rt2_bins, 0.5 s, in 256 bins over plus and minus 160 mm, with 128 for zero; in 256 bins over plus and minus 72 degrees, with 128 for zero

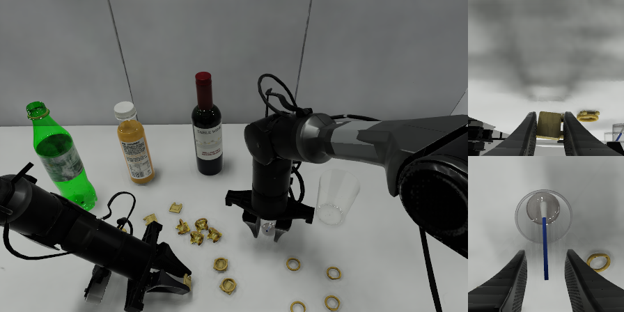R 340 -85 44, -2 -1 -100, -28 -96 2, 29. L 252 61 29, -4 -72 -69, 100 -3 -2, 21. Camera -8 -31 561, 72 1 -69, 1 -100 0

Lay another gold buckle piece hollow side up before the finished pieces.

0 128 128 128 128 128 128 180 128 128 119 128 128 128 212
